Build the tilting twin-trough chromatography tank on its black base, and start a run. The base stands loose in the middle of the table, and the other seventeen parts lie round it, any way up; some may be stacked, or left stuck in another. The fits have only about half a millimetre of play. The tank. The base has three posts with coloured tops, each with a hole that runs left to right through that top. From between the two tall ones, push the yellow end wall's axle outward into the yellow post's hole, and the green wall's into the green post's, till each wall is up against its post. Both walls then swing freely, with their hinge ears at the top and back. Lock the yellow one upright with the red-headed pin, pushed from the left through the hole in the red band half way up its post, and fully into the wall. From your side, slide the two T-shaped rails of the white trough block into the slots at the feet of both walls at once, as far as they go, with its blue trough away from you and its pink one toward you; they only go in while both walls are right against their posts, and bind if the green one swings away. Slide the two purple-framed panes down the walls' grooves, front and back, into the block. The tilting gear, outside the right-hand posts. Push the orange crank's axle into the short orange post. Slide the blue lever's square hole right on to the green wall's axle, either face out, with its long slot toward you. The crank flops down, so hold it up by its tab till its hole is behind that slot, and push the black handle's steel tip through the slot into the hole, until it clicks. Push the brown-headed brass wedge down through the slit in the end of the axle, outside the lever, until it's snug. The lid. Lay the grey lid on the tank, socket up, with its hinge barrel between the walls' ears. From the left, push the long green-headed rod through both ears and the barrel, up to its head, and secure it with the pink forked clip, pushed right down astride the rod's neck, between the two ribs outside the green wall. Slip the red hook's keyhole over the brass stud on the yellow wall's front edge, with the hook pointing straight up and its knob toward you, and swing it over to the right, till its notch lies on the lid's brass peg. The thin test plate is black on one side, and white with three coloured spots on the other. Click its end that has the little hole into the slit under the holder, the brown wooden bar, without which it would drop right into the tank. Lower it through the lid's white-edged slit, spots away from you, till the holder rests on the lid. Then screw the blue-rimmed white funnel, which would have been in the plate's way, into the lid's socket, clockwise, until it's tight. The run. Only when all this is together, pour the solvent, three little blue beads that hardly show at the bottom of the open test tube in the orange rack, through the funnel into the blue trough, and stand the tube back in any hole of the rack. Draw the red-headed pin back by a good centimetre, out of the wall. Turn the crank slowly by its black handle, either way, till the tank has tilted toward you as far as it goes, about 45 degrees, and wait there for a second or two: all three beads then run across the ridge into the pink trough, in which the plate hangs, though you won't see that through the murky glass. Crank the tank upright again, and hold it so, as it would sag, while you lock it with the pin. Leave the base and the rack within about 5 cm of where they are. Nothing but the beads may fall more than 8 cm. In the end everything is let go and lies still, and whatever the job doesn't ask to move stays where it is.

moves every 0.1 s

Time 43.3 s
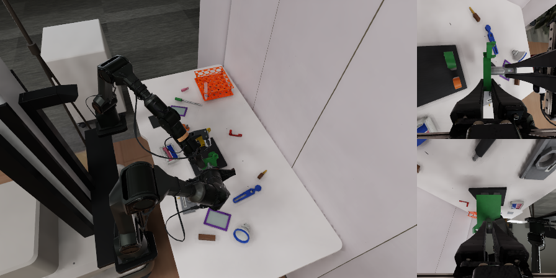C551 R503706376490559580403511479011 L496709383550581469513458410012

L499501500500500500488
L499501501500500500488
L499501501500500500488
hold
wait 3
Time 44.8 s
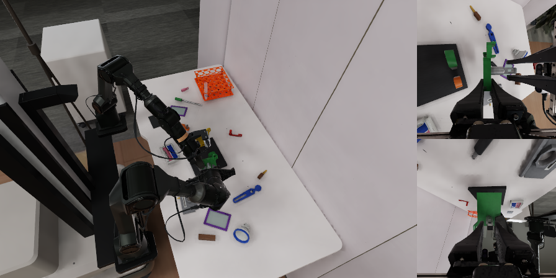C551 R503705375489558581403511479022 L496709384550581469513458410012

R503487479499501500500 L501498499
R503482472 L501498499
R501486479
R499493488
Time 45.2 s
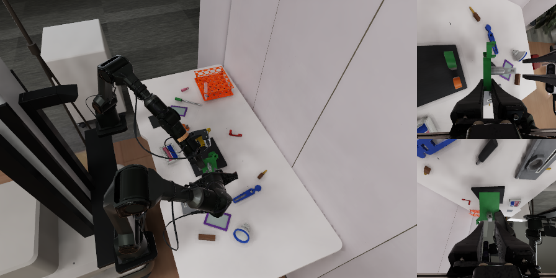C551 R504700369490558581403511480022 L496709383550581469513458410012

R499498495
R500500497
R500500497
R500500497
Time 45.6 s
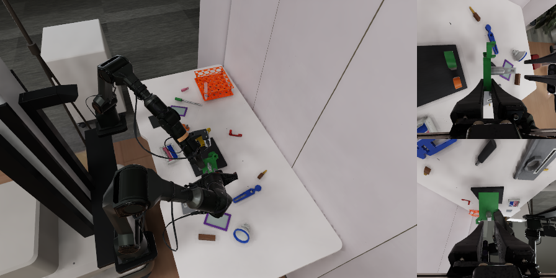C551 R504700368490559580403511480022 L496709383550581469513458410012

hold
hold
hold
hold
L503475502498500496490
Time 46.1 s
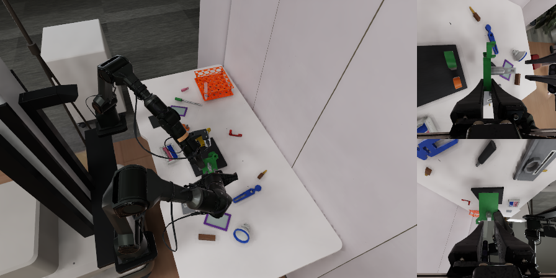C551 R504700368490559580403511480022 L496709383550581469513458410012

L506450503496499491490
L508429505494498488490
L511418506493498486490
L508418512494497486490
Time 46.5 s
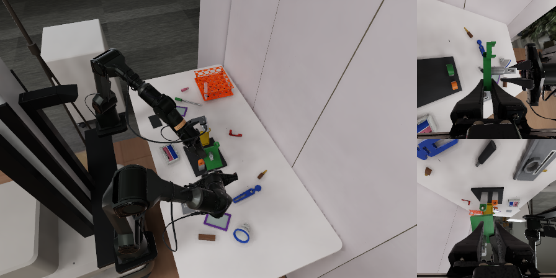C551 R504700368490559580403511480022 L498689384559573465509451413012

L504421517495497487490
L500427527498494490490
L498431534500493491490
L499469543507489500490
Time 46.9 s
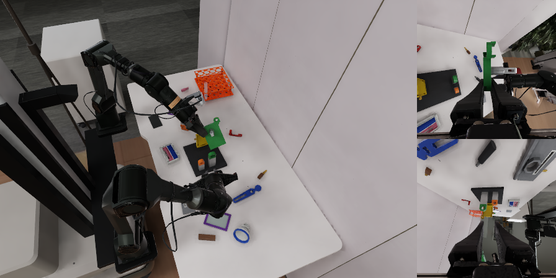C551 R504700368490559580403511480022 L499666391568565467508449415012

L501506549513487508490
L501543544517488515490
L500563538518489519490
L498573530518492519490
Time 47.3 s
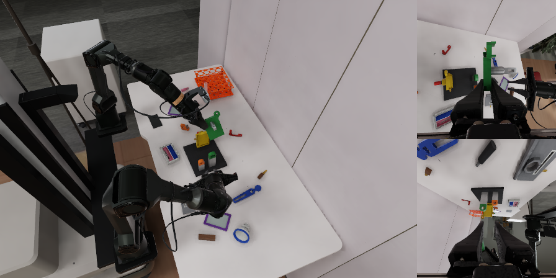C551 R504700368490559580403511480022 L499677405560579488526466410012

L496576526517493519490
L491575525516495519490
L487576525515495519490
L484574525515496519490
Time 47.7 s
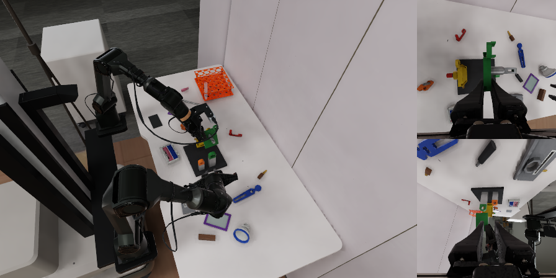C551 R504700368490559580403511480022 L497701411543590505535488407012

L483572524514496519490
L488551513510497514490
L493532503507498509490
L498513500504499504490
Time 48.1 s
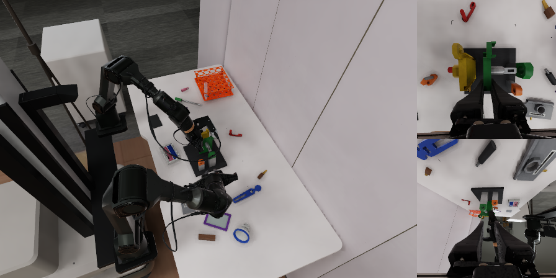C551 R504700368490559580403511480022 L493717415529594515539503408012

L500503498
hold
L498502501
L498503502
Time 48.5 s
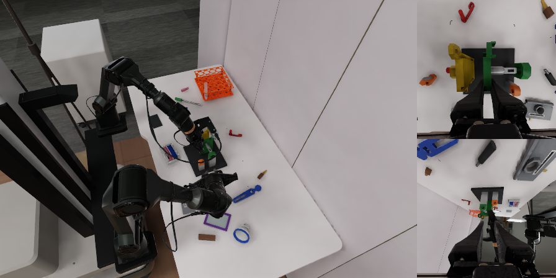C551 R504700368490559580403511480022 L494717414529594515539503408012

L498502501
L498502501
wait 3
L500500497
L501499495
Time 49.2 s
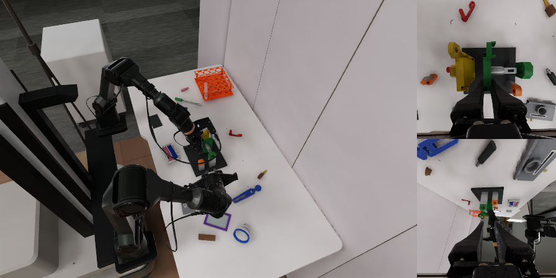C551 R504700368490559580403511480022 L493717414529594517539504408012

L502499495
L503499494
L503499494
L502499496
